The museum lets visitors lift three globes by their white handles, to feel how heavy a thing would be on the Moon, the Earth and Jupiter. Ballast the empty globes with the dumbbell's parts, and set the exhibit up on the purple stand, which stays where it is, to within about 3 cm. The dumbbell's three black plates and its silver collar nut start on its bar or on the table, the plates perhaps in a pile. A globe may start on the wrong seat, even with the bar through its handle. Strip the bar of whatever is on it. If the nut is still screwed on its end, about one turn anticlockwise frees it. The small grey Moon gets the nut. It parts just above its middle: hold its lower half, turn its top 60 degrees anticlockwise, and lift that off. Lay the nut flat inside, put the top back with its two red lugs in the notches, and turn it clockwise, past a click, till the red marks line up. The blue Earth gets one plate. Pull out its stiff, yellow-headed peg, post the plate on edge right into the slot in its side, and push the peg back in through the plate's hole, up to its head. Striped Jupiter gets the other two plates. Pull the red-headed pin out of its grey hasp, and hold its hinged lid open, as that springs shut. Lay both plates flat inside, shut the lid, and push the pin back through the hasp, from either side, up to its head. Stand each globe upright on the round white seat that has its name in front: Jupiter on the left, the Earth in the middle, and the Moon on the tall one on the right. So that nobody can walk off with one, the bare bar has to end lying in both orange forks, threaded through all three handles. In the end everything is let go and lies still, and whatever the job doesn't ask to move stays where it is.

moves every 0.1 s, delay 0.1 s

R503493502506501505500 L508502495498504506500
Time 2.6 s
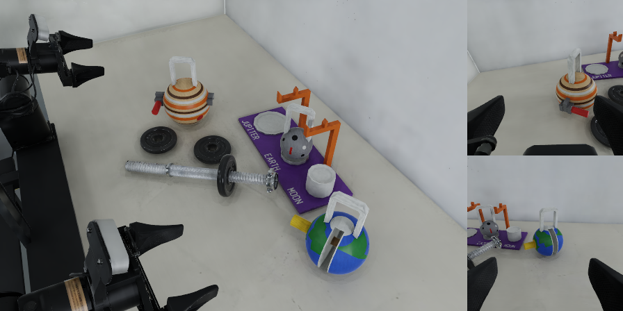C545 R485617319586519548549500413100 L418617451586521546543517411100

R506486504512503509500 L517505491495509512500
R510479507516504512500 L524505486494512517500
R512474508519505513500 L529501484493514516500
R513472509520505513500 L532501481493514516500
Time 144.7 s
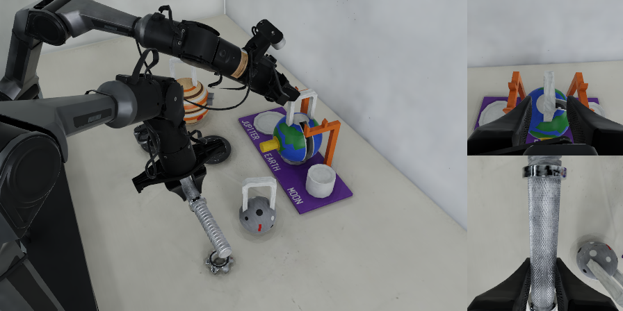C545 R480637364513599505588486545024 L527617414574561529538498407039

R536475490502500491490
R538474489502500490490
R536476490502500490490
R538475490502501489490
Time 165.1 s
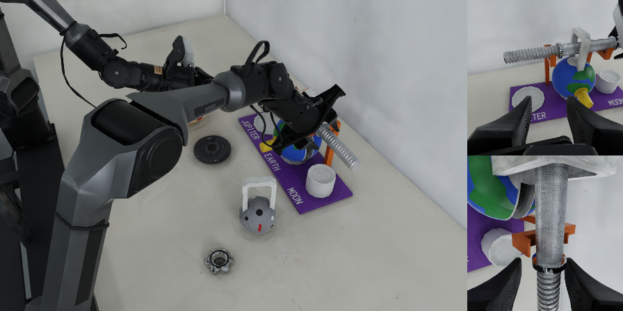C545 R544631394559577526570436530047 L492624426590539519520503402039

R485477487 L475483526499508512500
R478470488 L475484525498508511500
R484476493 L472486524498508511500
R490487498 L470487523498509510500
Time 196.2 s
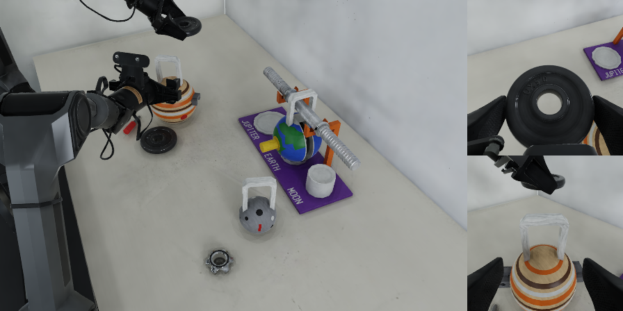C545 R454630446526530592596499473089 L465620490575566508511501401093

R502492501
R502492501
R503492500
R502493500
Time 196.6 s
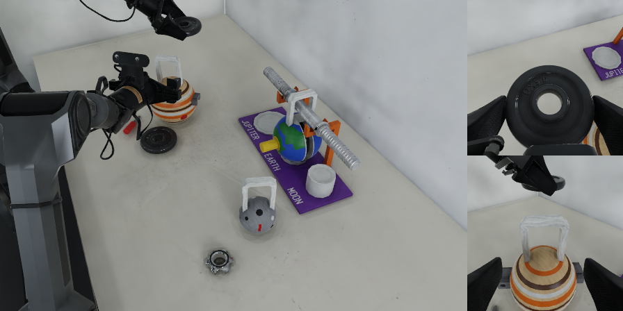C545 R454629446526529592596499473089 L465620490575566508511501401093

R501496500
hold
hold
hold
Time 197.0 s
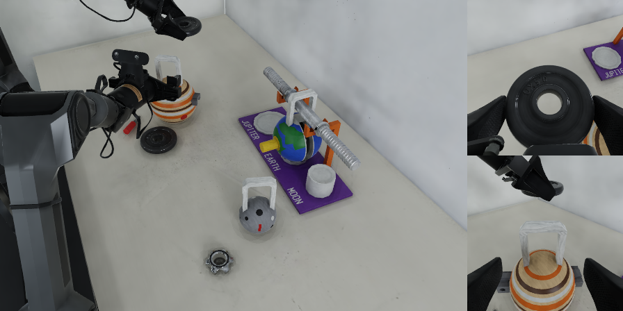C545 R454628446527527592596500472089 L465620490575566508511501401093

R504504514500499500500
R508508528500498499500
R506509525
R507514521497498500500
R506516521497499501500
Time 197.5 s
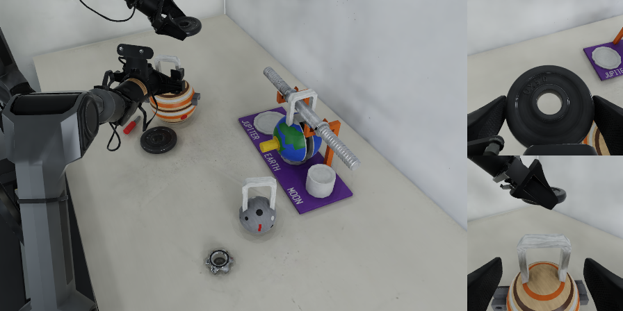C545 R456628453526525593596500474089 L465620490575566508511501401093

R505514520497499500500
R505513517497499500500
R504512510497500500500
R503510504
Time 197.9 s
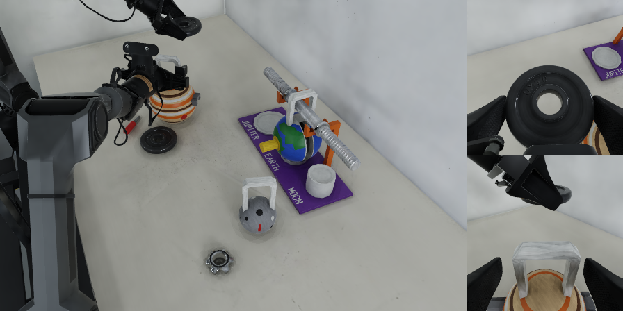C545 R457630459525525594597500475089 L465620490575566508511501401093

R502509501
R502508501
R501508501497500501460
R501508501497500501460
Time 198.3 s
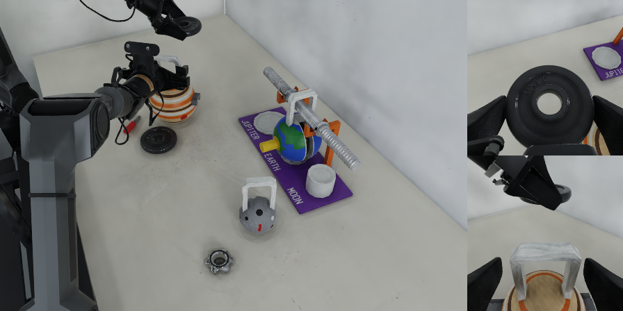C545 R457630460525525593597499475075 L465620490575566508511501401093

R501508500498500501460
R501507500498500501460
R500506500499499500460
R499505500499499500460
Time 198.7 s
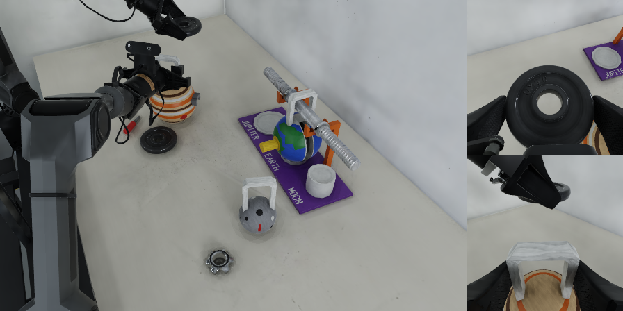C545 R457630460525526593597500474062 L465620490575566508511501401093

R505500498501499508490
R510495497503499515490
R514492495505499521490
R514489494506499525490
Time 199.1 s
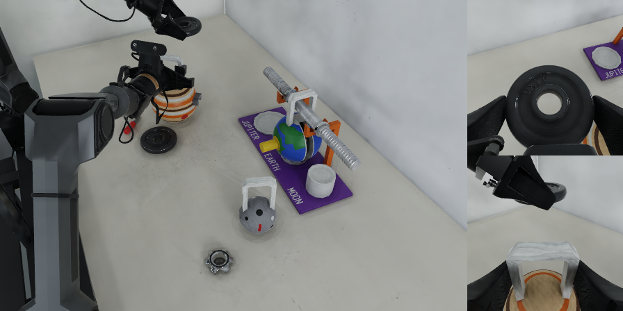C545 R461630460522526594596510475062 L465620490575566508511501401093

R513488493507498527490
R512487493507498528490
R509486494507498528490
R508487494507498527490
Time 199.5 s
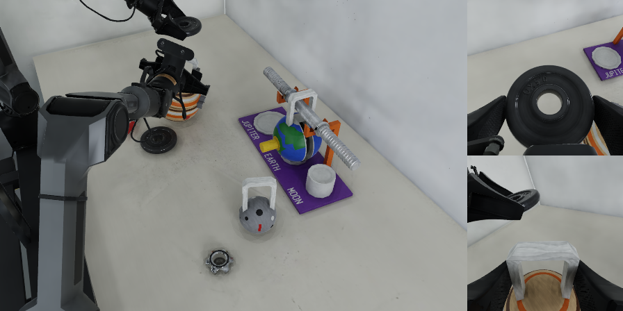C545 R468628458517526595591533475062 L465620490575566508511501401093

R508489494507498527490
R509491494508498527490
R509492494508497528490
R508492494509497528490
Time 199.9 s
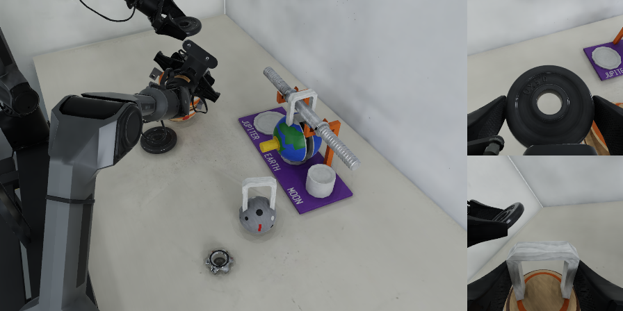C545 R476627456510523597576561477062 L465620490575566508511501401093

R508494495509497527490
R509495495509497527490
R507496496509497525490
R504496497509497522490
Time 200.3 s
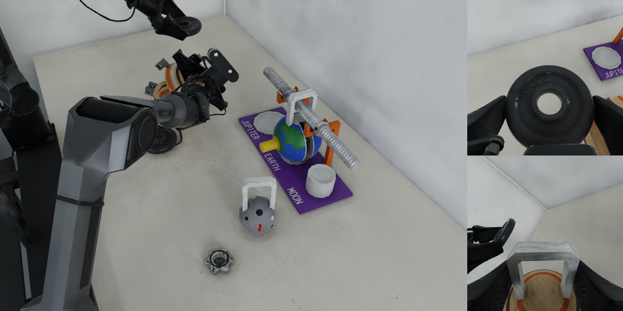C545 R482628454507519598559578481062 L465620490575566508511501401093

R500495498508496519490
R495493500506496513490
R493492500506496511490
R493492500506496511490
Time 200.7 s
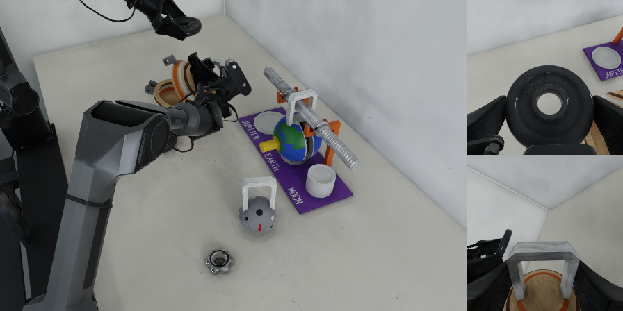C545 R486630452504516599545588484062 L465620490575566508511501401093

R495492500507497512490
R496493500507497512490
R496493501506497511490
R493491501505496508490
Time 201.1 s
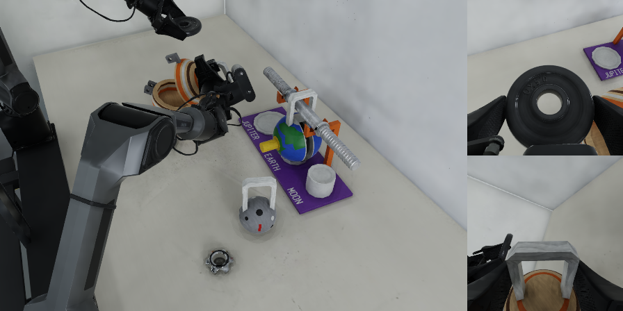C545 R488631452503513599534593487062 L465620490575566508511501401093

R491489502505496505490
R489488502505496503490
R489488502504497502490
R489488502504497502490
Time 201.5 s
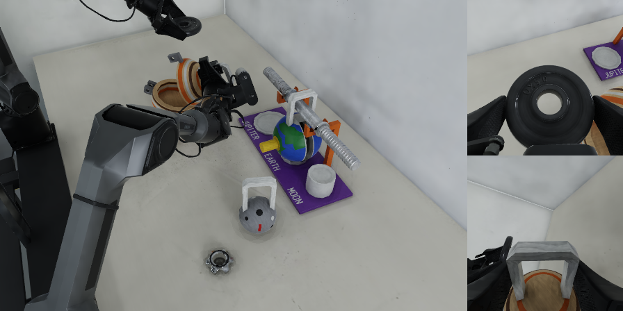C545 R489631452502512599532594488062 L465620490575566508511501401093

R489488502504497502490
R490489502504497502490
R491491502503498501490
R494493501
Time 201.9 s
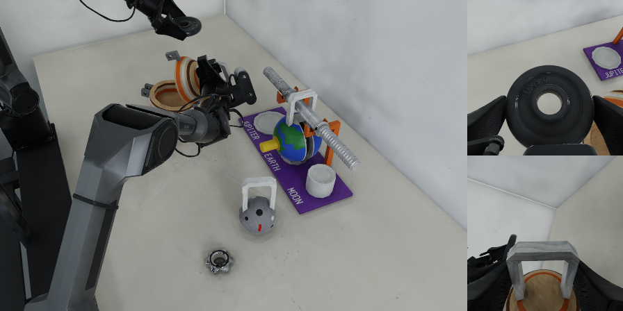C545 R486630452500509600530595491062 L465620490575566508511501401093

R497495501
R500497500
R502499500
R502499500
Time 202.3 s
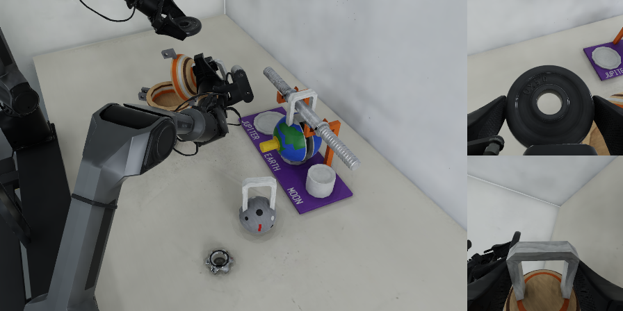C545 R485629452499509600530595492062 L465620490575566508511501401093

R502499499
R502499499
R502499500
R502499500
R502499500
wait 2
L493493495499493501490
L486486491499485502490
L480485488499480503490
L477487491501478503490
L475495494502478502490
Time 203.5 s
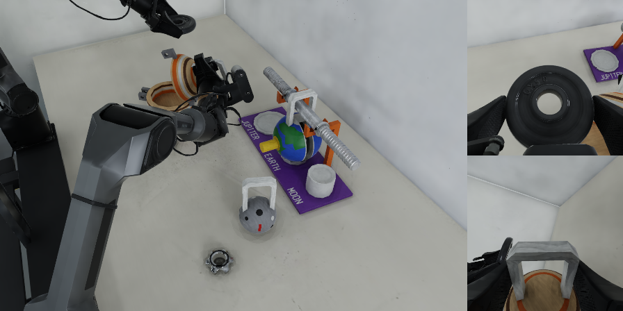C545 R485629452499509600530595492062 L460615484571568518526498403093

L475500495503479501490
L475507496504481499490
L477510496505482498490
L480516495507486497490
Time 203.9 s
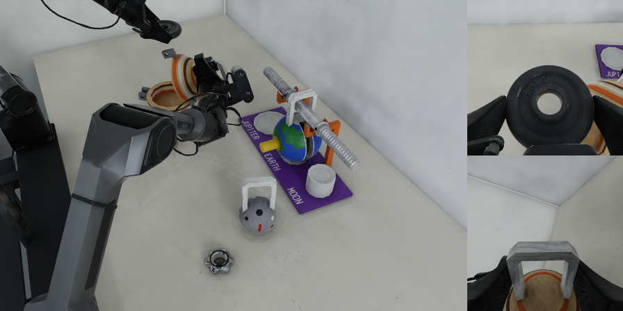C545 R485629452499509600530595492062 L451618478563571531545498411093

L484520494508490496490
L491523492508496495490
L498524489508500494490
L504513494507502494490
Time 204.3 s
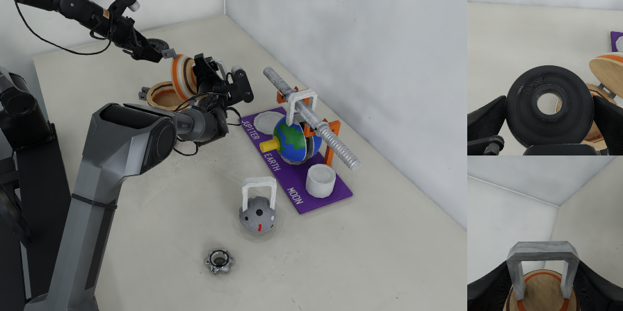C545 R485629452499509600530595492062 L444630472560571537552501415093

L508512491507507494490
L511515488506510493490
L511510492505509494490
L510513489503513495490
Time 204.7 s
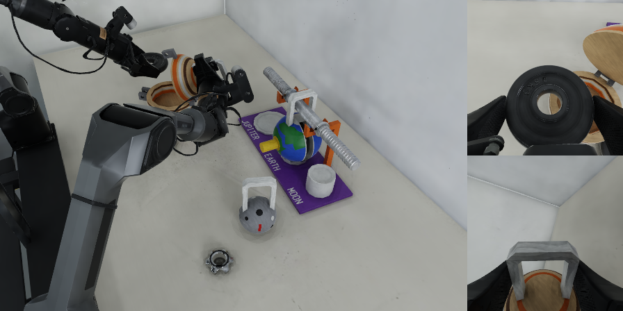C545 R485629452499509600530595492062 L443635469563568537549502413093

L510512486502517495490
L511509486501515495490
L510509482499516496490
L508508482498516497490
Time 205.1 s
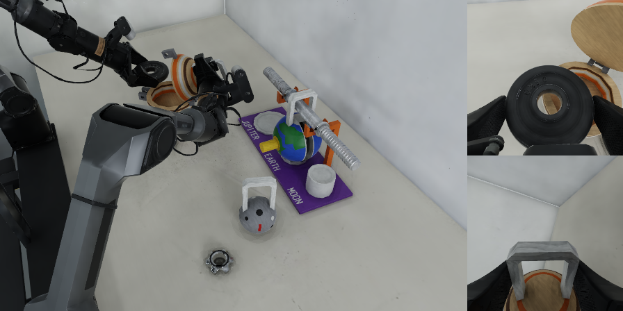C545 R485629452499509600530595492062 L444639466568566531539504408093

L507508482497515497490
L506507483498514498490
L506506484498513499490
L505505485497512499490
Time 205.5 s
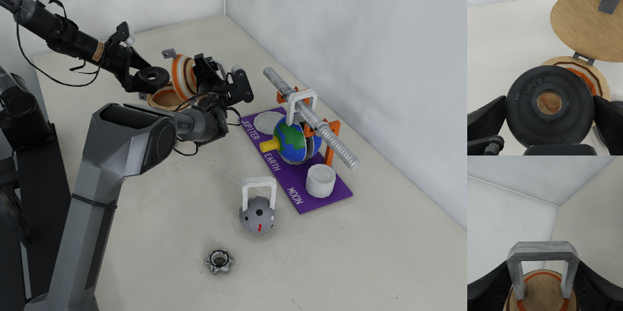C545 R485629452499509600530595492062 L444641463572566522527503404093

L504505484497513499490
L504505483496513499490
L504505483496513499490
L504504486496510499490
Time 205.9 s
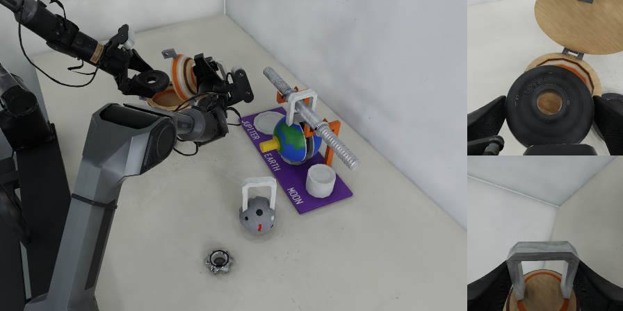C545 R485629452499509600530595492062 L444643460573567515517503402093

L504503489497507499490
L504502492497505499490
L504501493497504499490
L504501493497504498490
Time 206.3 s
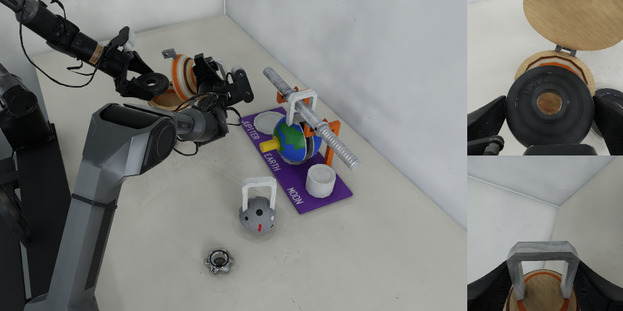C545 R485629452499509600530595492062 L444643458573567511513502401093

L504501493497504498490
L504500495498503498490
L503500497
L501500498
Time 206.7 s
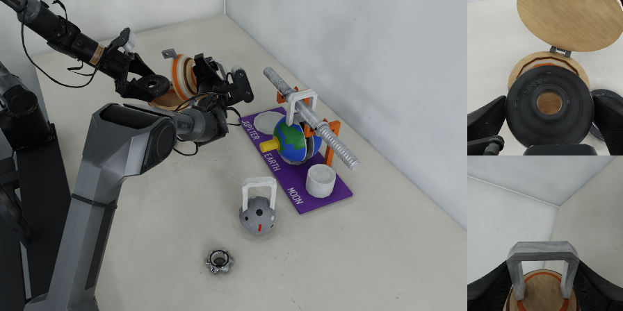C545 R485629452499509600530595492062 L445644457575566507511499401093

hold
hold
hold
L506502501
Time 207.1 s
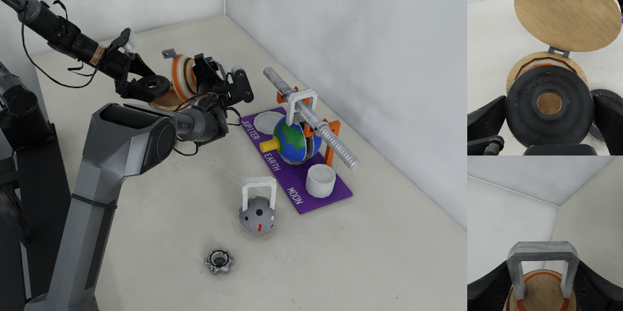C545 R485629452499509600530595492062 L445644457575566507510499401093

L513504501500501500490
L517505502
L519505503
L517506503501500500490
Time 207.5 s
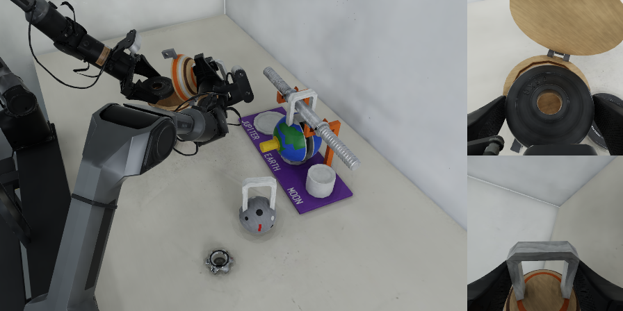C545 R485629452499509600530595492062 L450645457575566506508499400093

L515506503
L511505503
L506503502
L502502501
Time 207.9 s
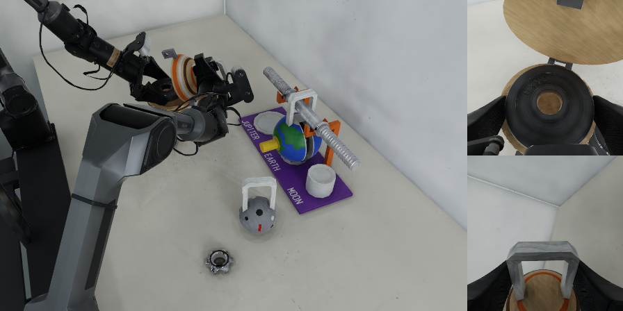C545 R485629452499509600530595492062 L454647458575566506508500400093

L500504501
L499507500
L499507500
L499508499
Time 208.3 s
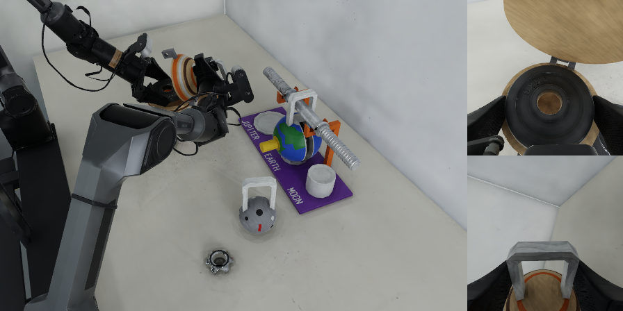C545 R485629452499509600530595492062 L454648459575566507509501400093

L499509497
L498509496499501501490
L497507496
L496506496
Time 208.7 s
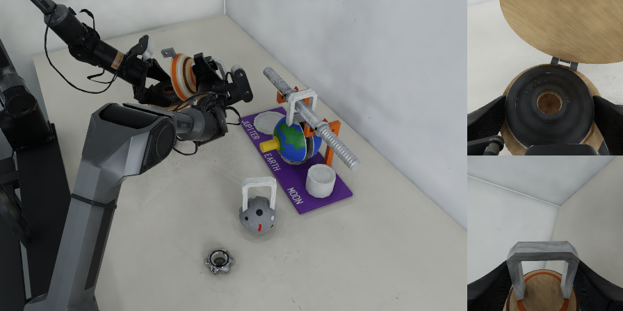C545 R485629453499509600530595492062 L455649459575565507508502400093

L496506497
L496506497
L496506496
L496506497
L496505497
L496505497
L496505497
L497504497
L497504497
L497504498
L497504498
L497504498
L497504498
L497503498
L497503498
L498503499
L498502499
L499502499
L499502500
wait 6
L500499500
L501497500500499499490
L499497500
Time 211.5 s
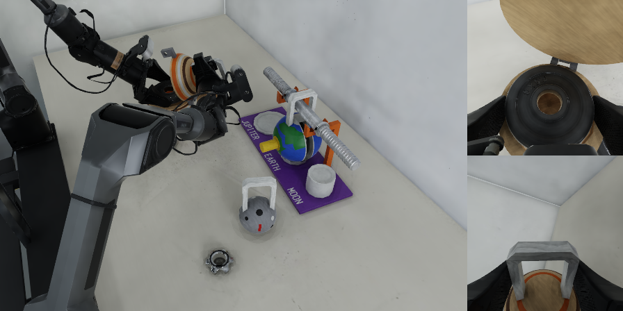C545 R485629453499509600530595492062 L455649459576565507508501400093

L496498500
L497497500
L498497500
L498497501
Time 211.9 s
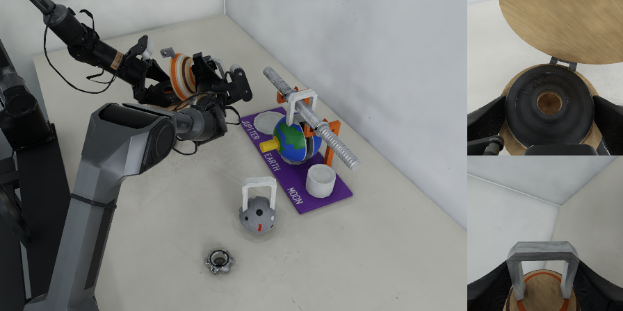C545 R484628453499508600530595492062 L455649458576565507508501400093

L499497501
R501501499 L499497501
R501501499 L499497501
L499498501
L500498502
L500498502
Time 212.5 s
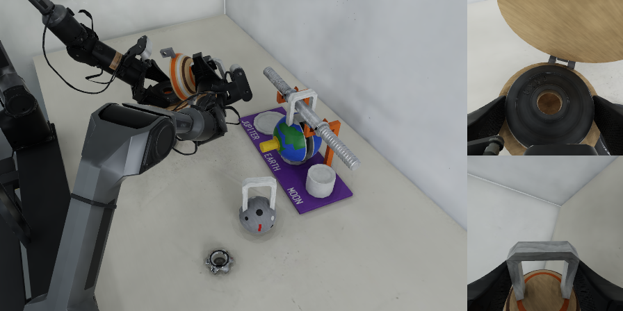C545 R484628453499508600531595492062 L454649458576565506508500400093

L500498502
L500498502
L501499502
hold
hold
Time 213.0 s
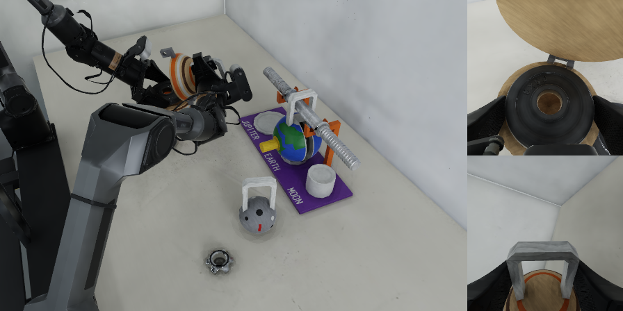C545 R484628453499508600530595492062 L454649458576565506508500400093

hold
L500501502
L500502503500500501490
L500502502500500501514
L500502502500499501507
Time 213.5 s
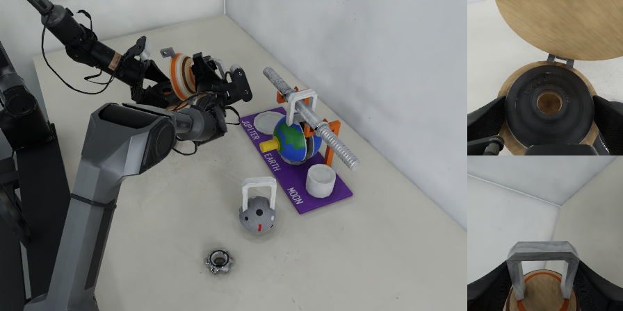C545 R484628453499508600530595492062 L454649458576565506507501400094

L500501503500499501505
L500502503
L495488502
L490475500
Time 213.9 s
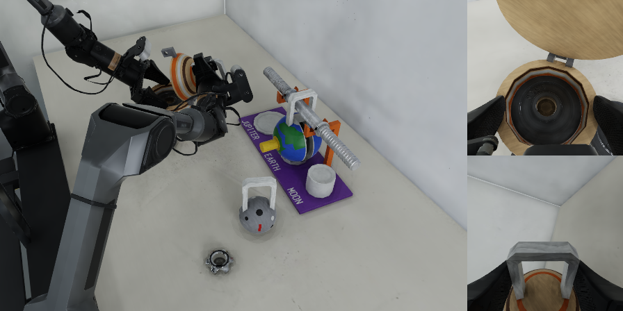C545 R485629452499509600530595492062 L453649457575565506508500400098

L487476493501498500500
L488481486502497497500
L489489482503495496500
L490492480503493495500
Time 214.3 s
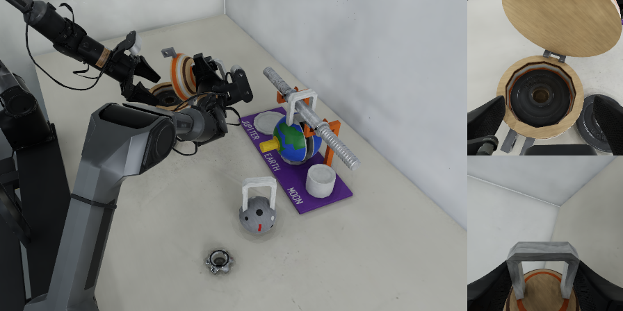C545 R485629452499509600530595492062 L447645453574566508513498401098

L490492483502493495500
L490493485502493495500
L490493486501494495500
L491494486501495495500
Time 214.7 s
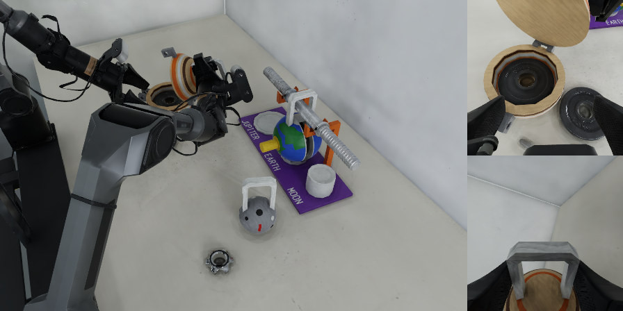C545 R485629452499509600530595492062 L442645446575564514521497402098

L492496487500495496500
L494497487500496496500
L498500488500496497500
L502502488499496498500
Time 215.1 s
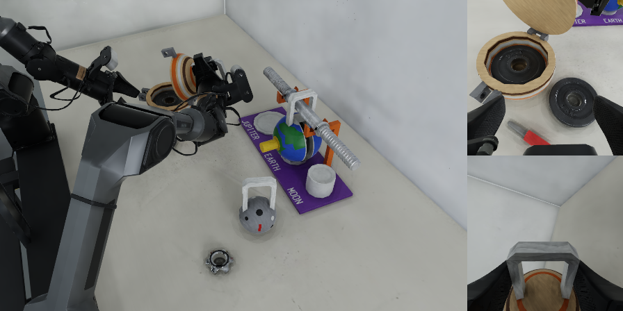C545 R485629452499509600530595492062 L438646441575564516526494404098

L508502488500495498500
L510505487501494499500
L510507485503492500500
L511505485504492500500
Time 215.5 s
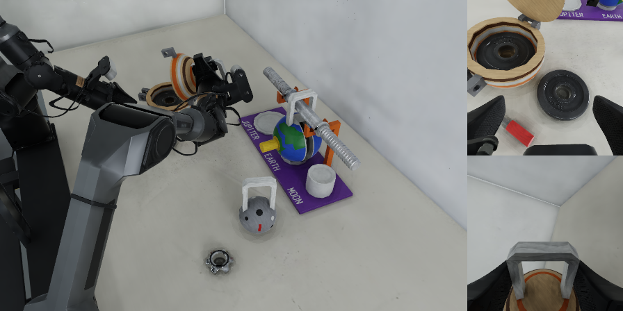C545 R485629452499509600530595492062 L438651434572567519532492406098

L513501488504493499500
L512499489504494498500
L510498488504496498500
L510497489504497498500
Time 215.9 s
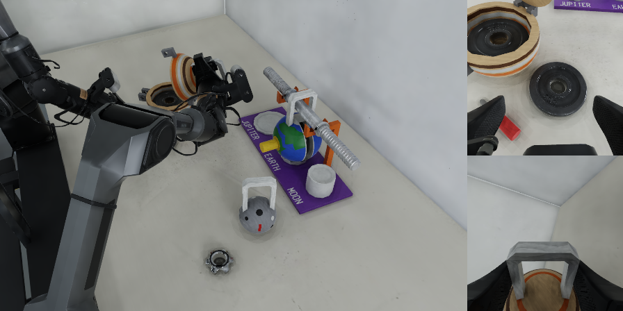C545 R485629452499509600530595492062 L439654431569568526539495408098

L509497491503497498500
L509497491503498498500
L508497490503498498500
L508497490503498498500
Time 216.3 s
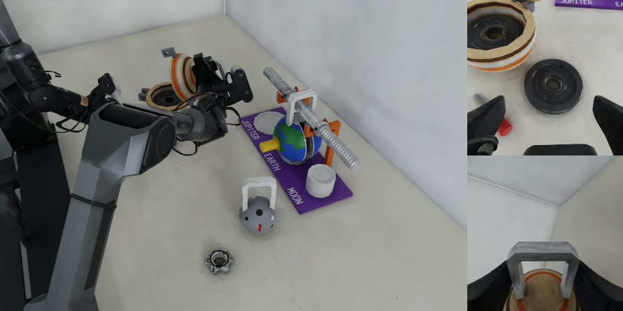C545 R485629452499509600530595492062 L439655428567568530543498410098

L508497491503498498500
L508496494502499498500
L508495496502500498500
L508494496502501498500
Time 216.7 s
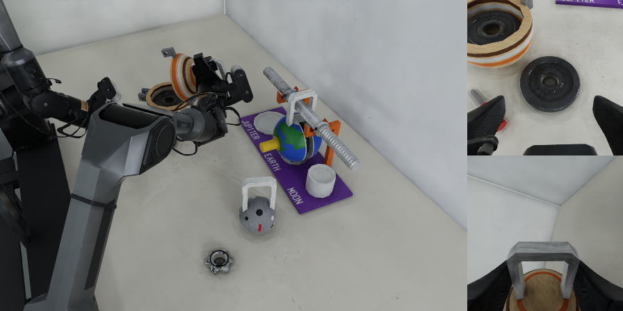C545 R485629452499509600530595492062 L439656427566568532545498411098

L508494496502502498500
L508494496502502498500
L508494496502501497500
L506495497
